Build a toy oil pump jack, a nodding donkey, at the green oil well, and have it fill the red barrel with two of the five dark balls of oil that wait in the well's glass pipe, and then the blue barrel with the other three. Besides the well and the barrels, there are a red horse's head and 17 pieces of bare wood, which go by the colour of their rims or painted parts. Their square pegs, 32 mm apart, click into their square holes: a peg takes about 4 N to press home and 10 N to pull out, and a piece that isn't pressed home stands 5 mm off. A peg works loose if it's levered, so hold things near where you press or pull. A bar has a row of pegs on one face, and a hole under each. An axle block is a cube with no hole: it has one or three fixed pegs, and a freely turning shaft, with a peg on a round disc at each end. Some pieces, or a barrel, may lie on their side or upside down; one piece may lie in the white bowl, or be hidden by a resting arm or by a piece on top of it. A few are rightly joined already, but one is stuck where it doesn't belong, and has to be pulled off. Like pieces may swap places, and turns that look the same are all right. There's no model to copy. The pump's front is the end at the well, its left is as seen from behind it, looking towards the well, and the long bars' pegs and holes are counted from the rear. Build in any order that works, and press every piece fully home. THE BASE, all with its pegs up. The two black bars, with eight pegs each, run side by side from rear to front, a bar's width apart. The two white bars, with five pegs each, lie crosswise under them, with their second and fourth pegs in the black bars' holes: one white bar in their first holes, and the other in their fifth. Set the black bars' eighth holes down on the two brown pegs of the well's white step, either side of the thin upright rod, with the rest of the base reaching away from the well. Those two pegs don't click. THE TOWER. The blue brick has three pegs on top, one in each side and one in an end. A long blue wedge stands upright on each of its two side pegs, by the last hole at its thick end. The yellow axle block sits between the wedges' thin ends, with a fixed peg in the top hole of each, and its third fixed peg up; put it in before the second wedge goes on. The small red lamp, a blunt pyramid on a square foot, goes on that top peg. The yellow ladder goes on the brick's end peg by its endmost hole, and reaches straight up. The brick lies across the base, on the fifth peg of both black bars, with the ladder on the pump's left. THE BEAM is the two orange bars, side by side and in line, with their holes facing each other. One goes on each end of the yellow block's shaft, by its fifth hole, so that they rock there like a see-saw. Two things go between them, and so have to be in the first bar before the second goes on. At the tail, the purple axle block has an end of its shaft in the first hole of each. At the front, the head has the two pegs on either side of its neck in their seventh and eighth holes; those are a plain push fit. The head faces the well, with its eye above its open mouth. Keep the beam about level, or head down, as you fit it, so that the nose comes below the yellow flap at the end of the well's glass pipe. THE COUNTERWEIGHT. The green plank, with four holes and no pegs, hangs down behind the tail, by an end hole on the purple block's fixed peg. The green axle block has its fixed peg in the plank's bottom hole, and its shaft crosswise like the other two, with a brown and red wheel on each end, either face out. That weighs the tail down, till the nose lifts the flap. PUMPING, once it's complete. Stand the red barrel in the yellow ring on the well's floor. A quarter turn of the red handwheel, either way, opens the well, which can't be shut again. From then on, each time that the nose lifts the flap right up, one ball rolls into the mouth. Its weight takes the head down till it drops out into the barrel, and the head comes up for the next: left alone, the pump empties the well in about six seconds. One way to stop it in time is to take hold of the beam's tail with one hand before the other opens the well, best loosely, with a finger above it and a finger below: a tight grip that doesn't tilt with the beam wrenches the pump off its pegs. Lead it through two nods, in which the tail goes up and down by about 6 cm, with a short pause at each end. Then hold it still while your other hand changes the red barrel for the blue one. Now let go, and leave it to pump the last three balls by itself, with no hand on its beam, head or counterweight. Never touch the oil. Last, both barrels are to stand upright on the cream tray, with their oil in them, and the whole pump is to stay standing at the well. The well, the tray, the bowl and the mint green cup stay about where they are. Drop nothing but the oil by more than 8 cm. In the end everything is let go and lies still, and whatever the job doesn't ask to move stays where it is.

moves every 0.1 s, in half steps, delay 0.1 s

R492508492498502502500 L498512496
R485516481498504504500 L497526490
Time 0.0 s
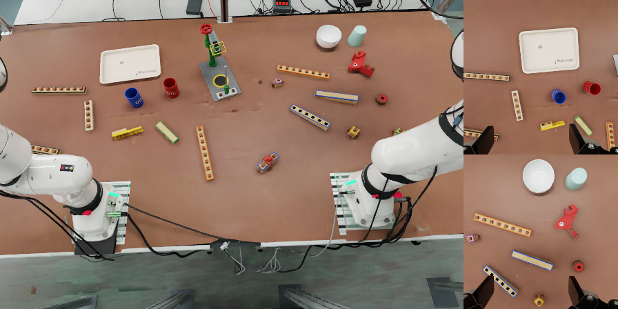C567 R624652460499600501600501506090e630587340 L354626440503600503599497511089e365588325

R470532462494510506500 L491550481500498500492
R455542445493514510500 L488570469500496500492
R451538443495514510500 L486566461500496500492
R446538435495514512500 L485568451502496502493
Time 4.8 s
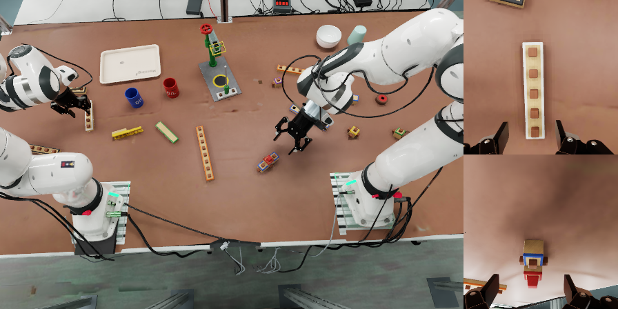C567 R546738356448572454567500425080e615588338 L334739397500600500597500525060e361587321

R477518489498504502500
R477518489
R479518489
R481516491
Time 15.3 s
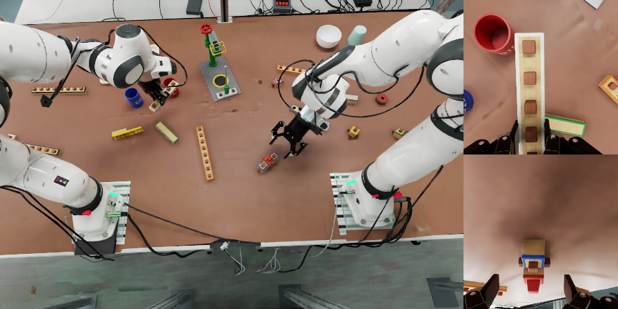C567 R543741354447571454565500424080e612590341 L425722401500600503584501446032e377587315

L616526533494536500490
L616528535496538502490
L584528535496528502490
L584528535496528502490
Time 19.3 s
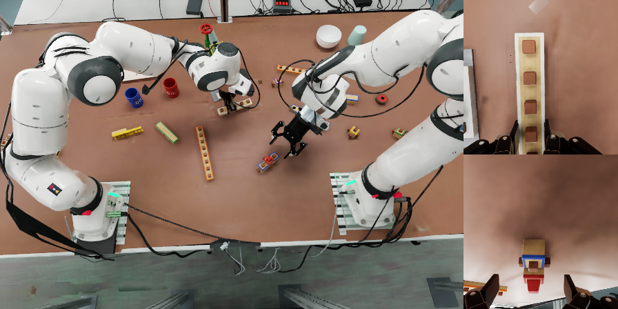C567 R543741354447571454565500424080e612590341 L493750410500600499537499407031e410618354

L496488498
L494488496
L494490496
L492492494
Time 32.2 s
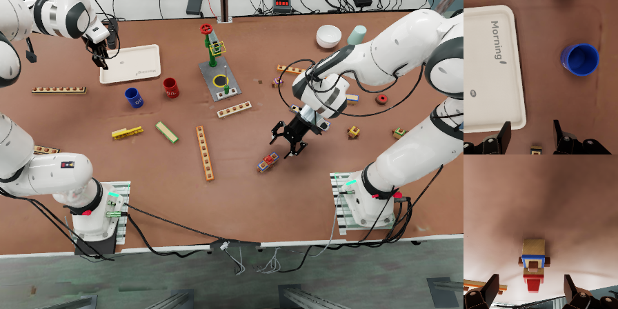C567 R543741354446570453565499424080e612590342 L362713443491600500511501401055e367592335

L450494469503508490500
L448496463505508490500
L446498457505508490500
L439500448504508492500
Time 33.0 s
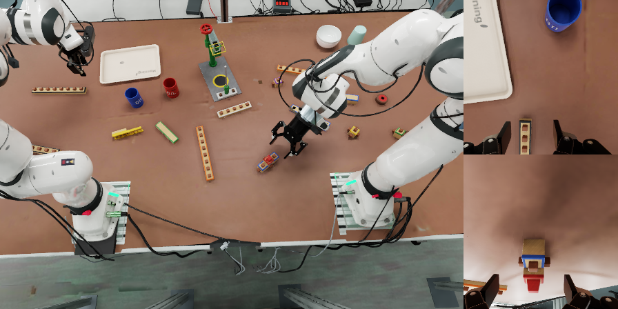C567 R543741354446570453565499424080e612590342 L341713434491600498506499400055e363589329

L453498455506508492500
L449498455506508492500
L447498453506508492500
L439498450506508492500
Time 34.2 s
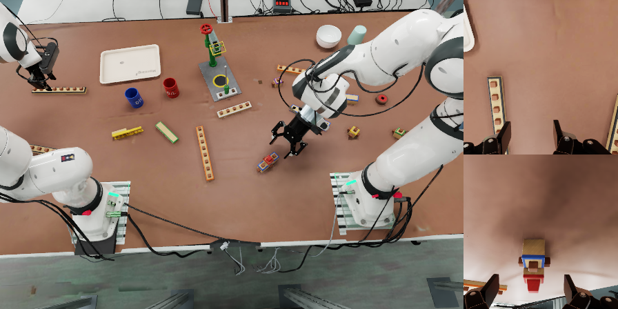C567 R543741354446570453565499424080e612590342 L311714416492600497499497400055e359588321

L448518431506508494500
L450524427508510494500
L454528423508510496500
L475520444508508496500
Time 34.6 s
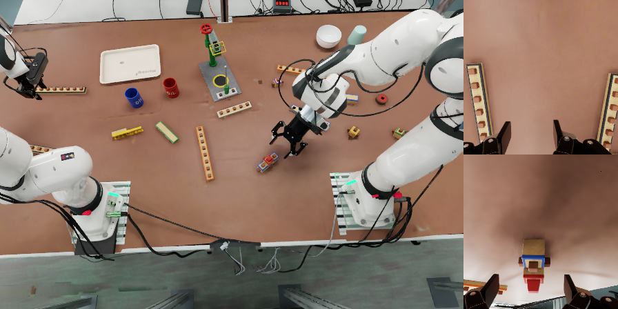C567 R543741354446570453565499424080e612590342 L301717406492600497497497400055e358587320

L477520443508508496500
L477522441508508498500
L470528428508510498500
L475522440508508498500
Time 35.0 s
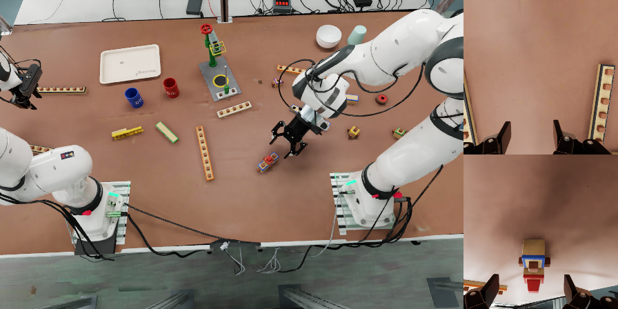C567 R543741354446570453565499424080e612590342 L296722398493600497495497400055e357587318

L474522436506508498500
L472524434506508500500
L466528428506510500500
L473522440508508500500
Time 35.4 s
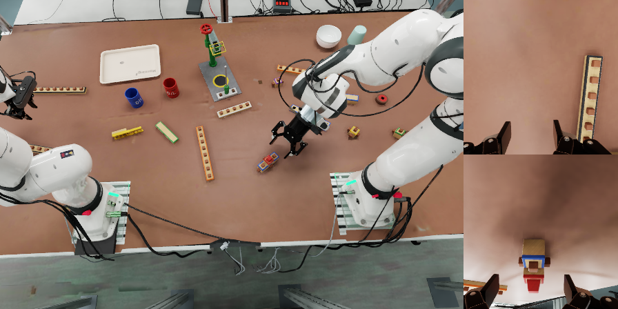C567 R543741354446570453565499424080e612590342 L291726389494600497493497400055e355587317

L470526436506508500500
L468530436506508500500
L462534430506510500500
L469530444506508500500
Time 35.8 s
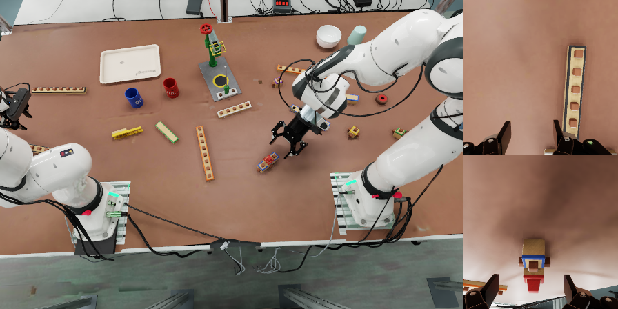C567 R543741354446570453565499424080e612590342 L286730379494600498490498400055e354587316

L471532448504508500500
L474534456504506500500
L474534460504506500500
L476534465504504500500
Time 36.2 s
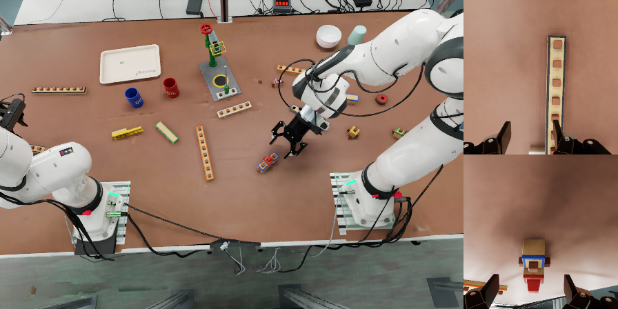C567 R543741354446570453565499424080e612590342 L282733371494600499488498401055e352588315

L478530469504504500500
L483526477506504500500
L485522481506502500500
L487522483
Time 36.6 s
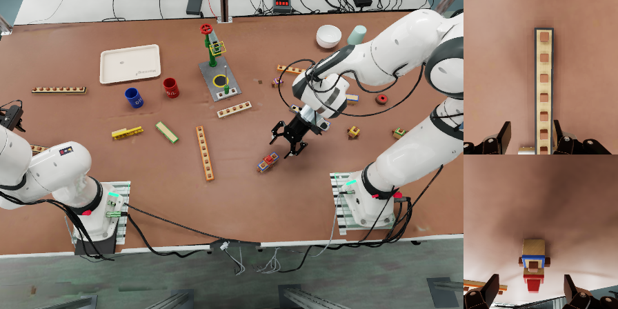C567 R543741354446570453565499424080e612590342 L279736367493600499486498401055e351588316

L487520481
L487520481
L487520481504504500500
L491518485
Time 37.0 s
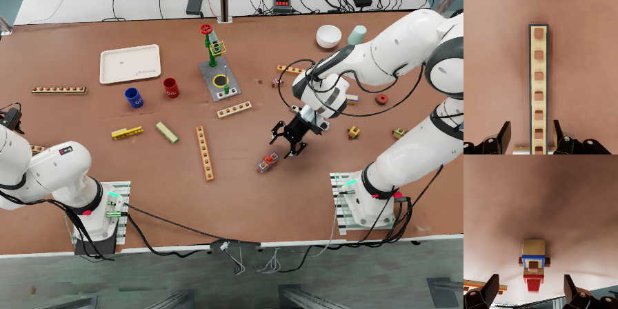C567 R543741354446570453565499424080e612590342 L277737365493600499486498401055e350588316

L495516490
L496514494
L496514496
L496512496
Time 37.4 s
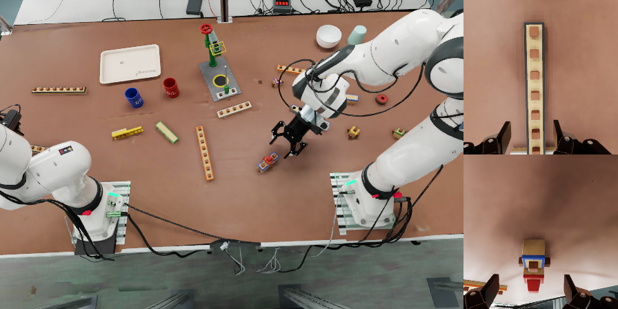C567 R543741354446570453565499424080e612590342 L277737364493600498485497401055e349589317

L496514496
L496512494
L498508494
L498504498
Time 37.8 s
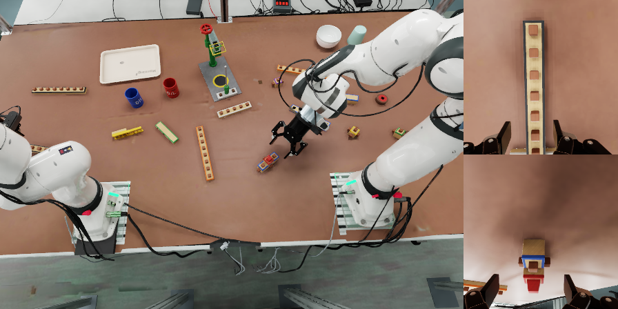C567 R543741354446570453565499424080e612590342 L276739363493600500485499401055e349589318

hold
hold
hold
hold
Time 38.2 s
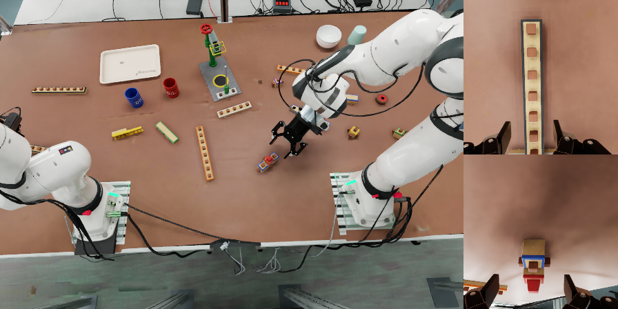C567 R543741354446570453565499424080e612590342 L276739363493600501485499401055e348589318

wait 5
L500504502
L500510502
L498526502
L496542500
L494556498
L494560496
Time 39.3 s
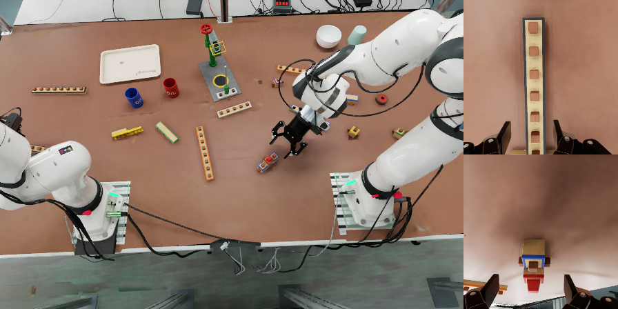C567 R543741354446570453565499424080e612590342 L276741364493600502485501401055e347590320

L494556496
L492546498
L490536499e461518514
L488528499e462514504
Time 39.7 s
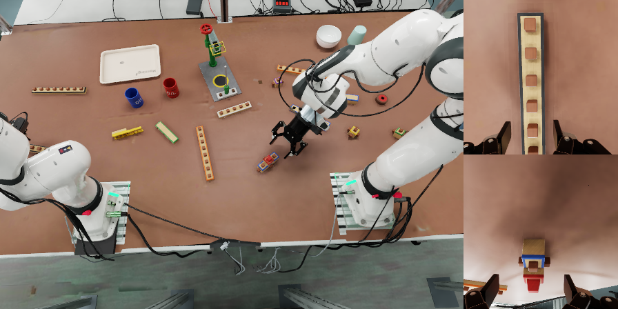C567 R543741354446570453565499424080e612590342 L276748363493600501485500401055e343592325

L488524497
L486522495
L490522497
L494520502
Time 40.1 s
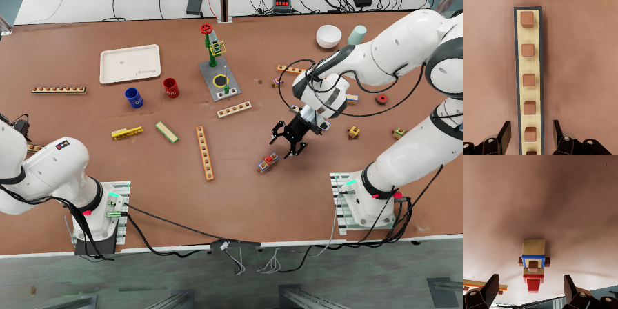C567 R543741354446570453565499424080e612590342 L275751363494600502484501401055e339594326

L496520504e472510498
L494516502e476508495
L492512500
L492508498
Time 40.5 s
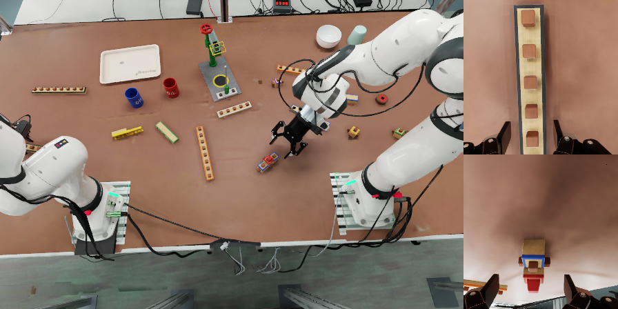C567 R543741354446570453565499424080e612590342 L276753363494600502484501401055e337594326

L494508500
L498508502
L498508504
L498506502
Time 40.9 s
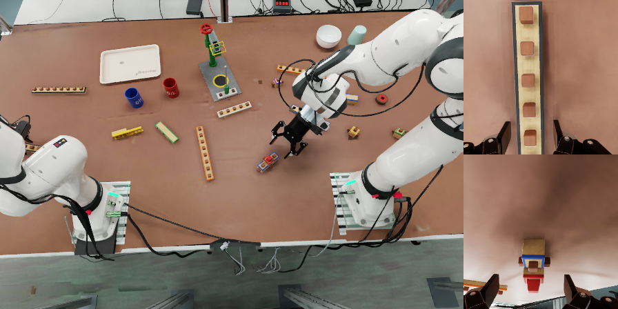C567 R543741354446570453565499424080e612590342 L275753363493600501484500401055e336595325

L498504500
hold
hold
hold
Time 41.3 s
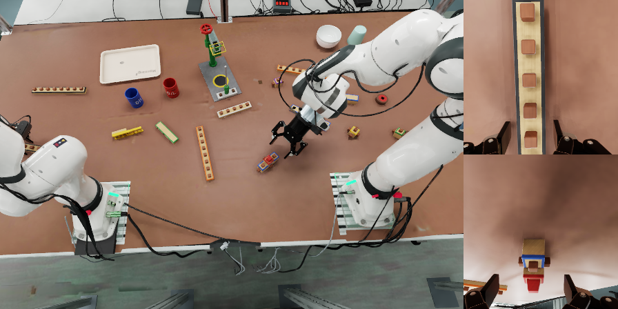C567 R543741354446570453565499424080e612590342 L275754363493600501485500401055e336595326

L500498500500500500460
L500498500500500500460
L500498500500500500460
L500498500500500500462
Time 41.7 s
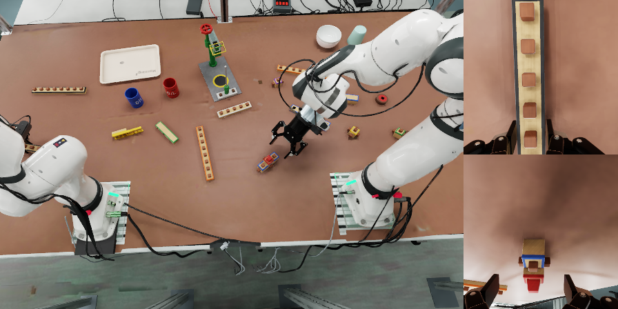C567 R543741354446570453565499424080e612590342 L275754363493600501485500401035e335595326

L500498500500500500468
L500498500500500500468
L500498500500500500468
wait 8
L500490500
L500482500
L502462500
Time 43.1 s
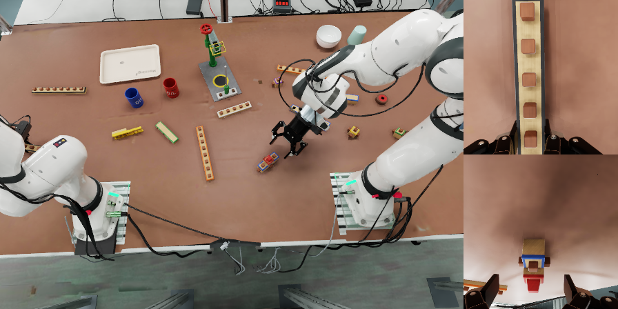C567 R543741354446570453565499424080e612590342 L274754363493600501485500401032e336595326

L504442500
L517424515500494500490
L528412530502488498490
L545418553502484498490
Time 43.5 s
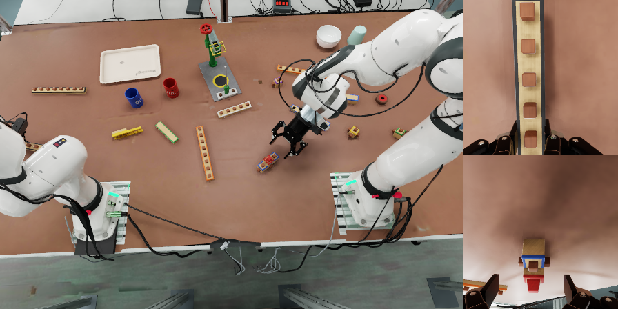C567 R543741354446570453565499424080e612590342 L274749364493600500486500401032e339593324

L556428567502480498490
L560442572502480498490
L562452572502478498490
L558458572502478498490
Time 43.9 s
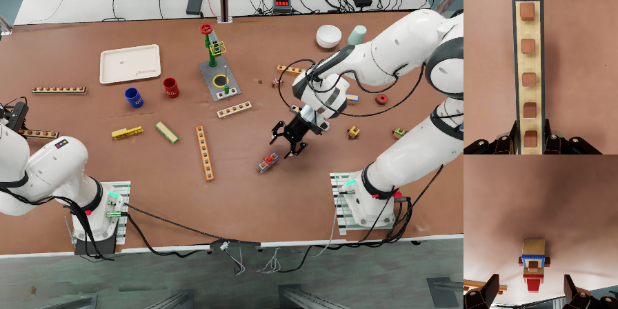C567 R543741354446570453565499424080e612590342 L280740375493600501497501400032e346590321

L556458571502476498490
L541466550500484498490
L541464552500484498490
L543462555500482498490
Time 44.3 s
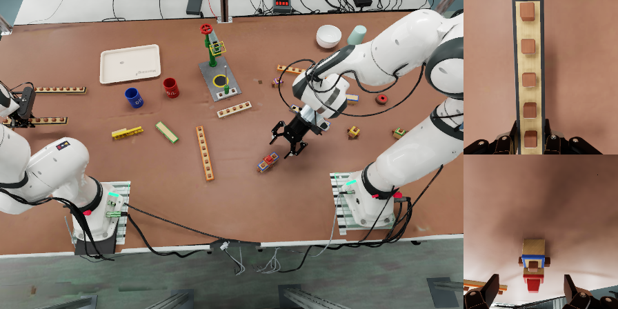C567 R543741354446570453565499424080e612590342 L287736386494600502508503400032e350589322

L548458565502478498490
L541464552500484498490
L545462555500482498490
L547462557500480496490
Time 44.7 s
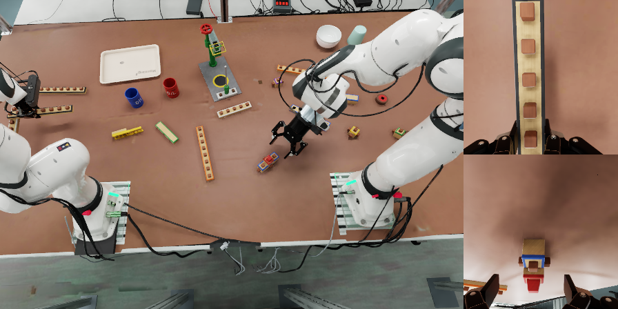C567 R543741354446570453565499424080e612590342 L292732395494600502518503402032e352589323

L552460567502478496490
L543466553502484498490
L551466553502482496490
L557468553500480496490
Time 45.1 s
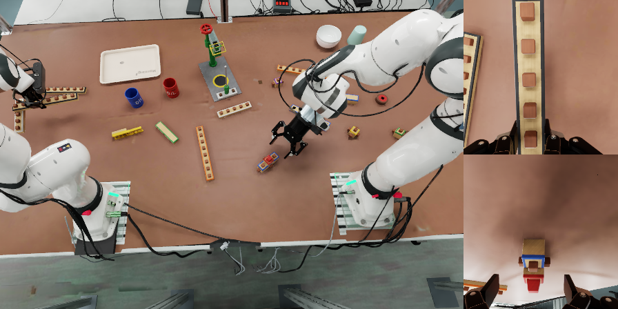C567 R543741354446570453565499424080e612590342 L298729404494600503528504404032e353589324

L565468560500478496490
L578468563500476496490
L587472559500476496490
L589476555500476494490
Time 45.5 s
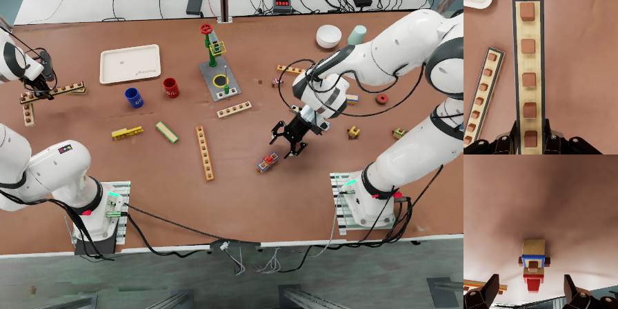C567 R543741354446570453565499424080e612590342 L306725413495600503539505408032e355589325

L566482536500484496490
L566484532500484496490
L570486532500482496490
L584484539500478494490
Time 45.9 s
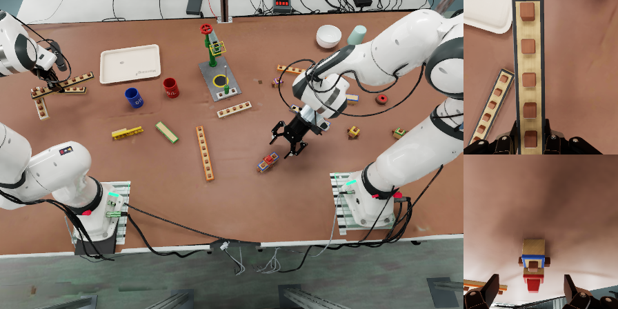C567 R543741354446570453565499424080e612590342 L316723420495600504548506412032e357589326

L570486532500484496490
L574486534500484496490
L576486536500482494490
L586486541498480494490
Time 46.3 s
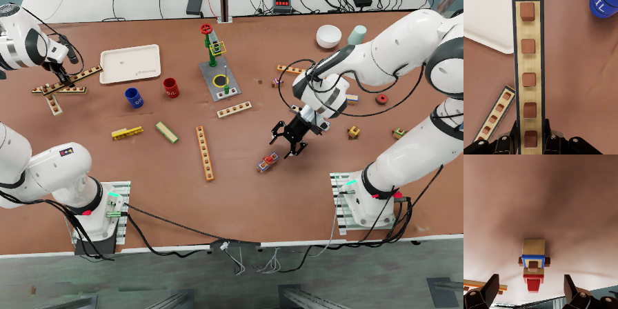C567 R543741354446570453565499424080e612590342 L326721425495600504556506418032e359589327

L570488532498484494490
L574490536498484494490
L576494540498482494490
L585494547498480494490
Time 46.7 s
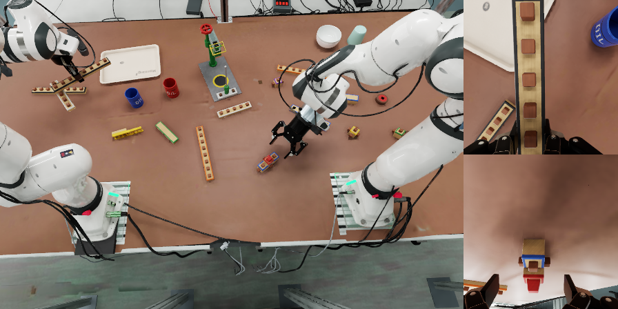C567 R543741354446570453565499424080e612590342 L336719430495600505564507423032e361589328

L572500538498484494490
L576502540498484494490
L578502541496482494490
L588500545496480494490
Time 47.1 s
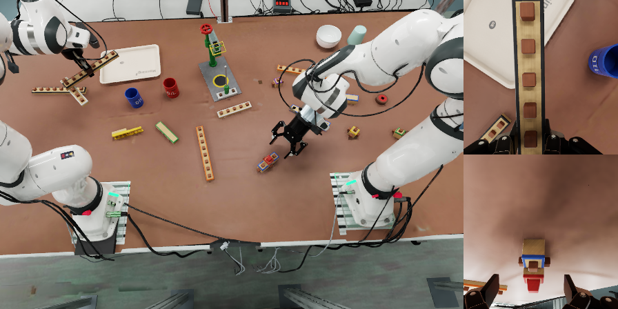C567 R543741354446570453565499424080e612590342 L346717435496600505571507430032e363590329

L570502538496486496490
L576504533496486496490
L581506527496484496490
L591506525496480496490
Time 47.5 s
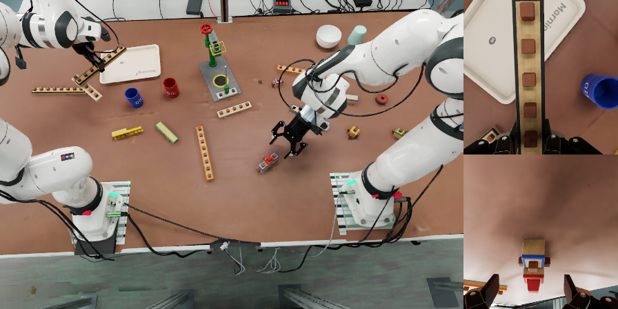C567 R543741354446570453565499424080e612590342 L357716440497600505578505437032e364591332

L601506520496480496490
L607508512496480496490
L608510508496482498490
L578510505496488498490
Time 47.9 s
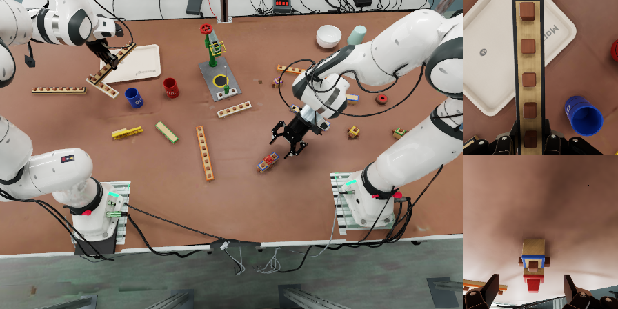C567 R543741354446570453565499424080e612590342 L371716442498600505584504447032e366591334

L576510502496486498490
L580510503496484498490
L592510503496482498490
L578508503496488498490
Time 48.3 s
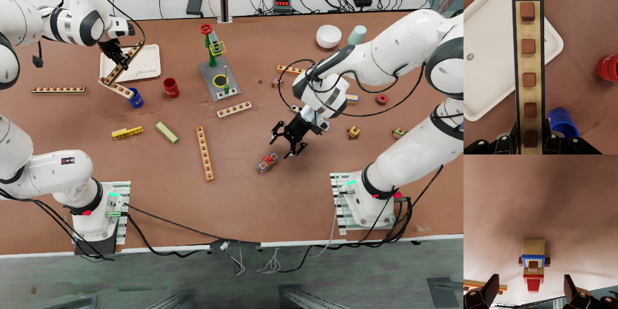C567 R543741354446570453565499424080e612590342 L382716442498600505589504454032e368592335

L584510503496488498490
L586510503496486498490
L596510504496482498490
L578510503496488498490
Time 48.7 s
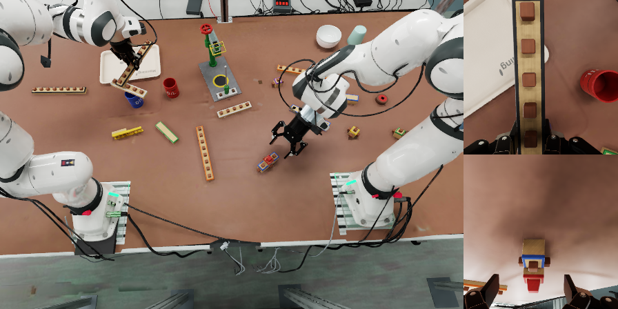C567 R543741354446570453565499424080e612590342 L394717442499600505592503462032e370592337

L582510503496486498490
L586512501496484498490
L596512502496482498490
L580510503494488498490
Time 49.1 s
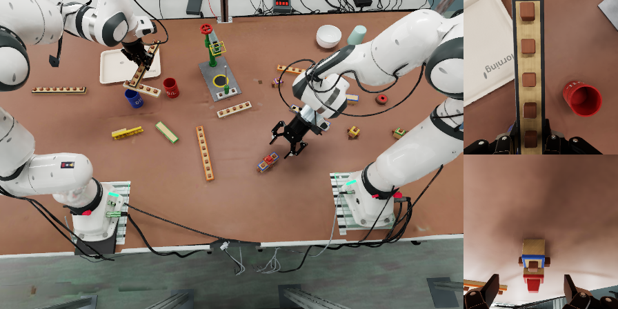C567 R543741354446570453565499424080e612590342 L405717442499600506596503471032e372593339

L584512501494488498490
L586512501494486498490
L596514500496482498490
L578512499496488500490
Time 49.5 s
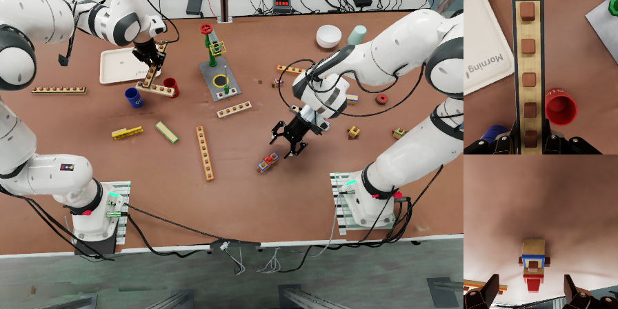C567 R543741354446570453565499424080e612590342 L416717441500600505598501479032e375595341

L583516491496488500490
L585520485494486500490
L593522479494484498490
L598528470494482498490
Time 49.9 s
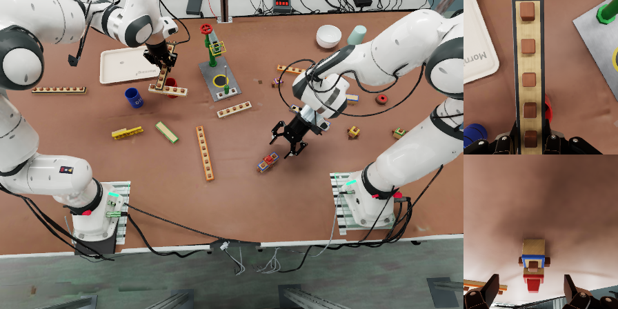C567 R543741354446570453565499424080e612590342 L428719440500600505599501487032e378596344

L598532462494482498490
L597534458496484500490
L572526470496490500490
L572526470498488498490
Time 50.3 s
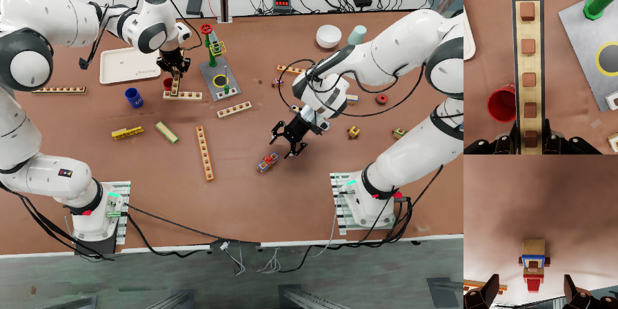C567 R543741354446570453565499424080e612590342 L440722434499600503600501497032e381598345

L576528468498486498490
L584532463498484498490
L572528470498490498490
L576530468498490498490
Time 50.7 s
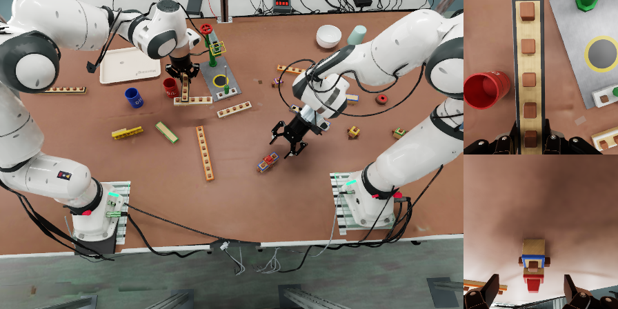C567 R543741354446570453565499424080e612590342 L449725428499600503600501505032e385599346

L580532469498488498490
L588534463498484498490
L574530472498490498490
L576532468498490498490
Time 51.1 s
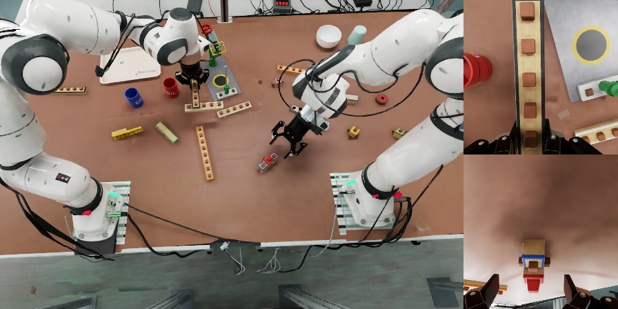C567 R543741354446570453565499424080e612590342 L459728422499600502599501512032e389601347

L578534468498488498490
L584536463498484498490
L570530472500488498490
L574532470500488498490
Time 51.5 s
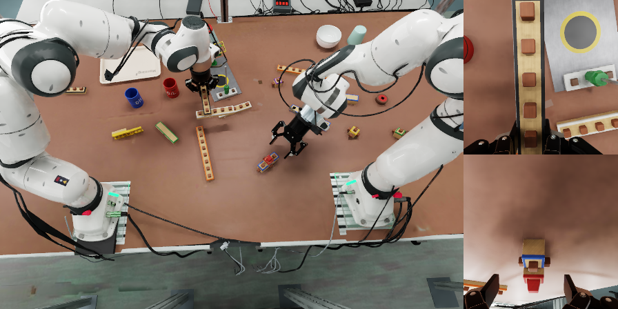C567 R543741354446570453565499424080e612590342 L469731416500600502598500520032e393603348

L576534468500486500490
L584536463498484500490
L572532472498490500490
L572534470498490500490
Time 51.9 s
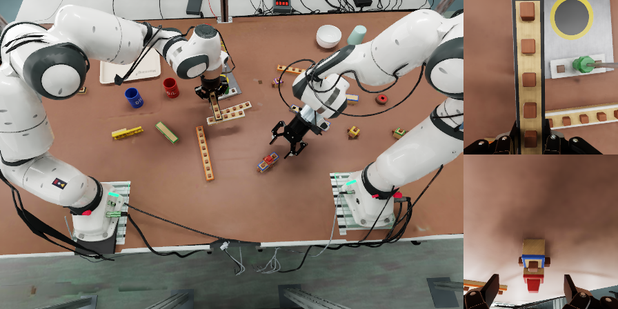C567 R543741354446570453565499424080e612590342 L478734411500600502596500528032e397605348

L566532474498490500490
L562532474498488500490
L560530475498490500490
L545526483
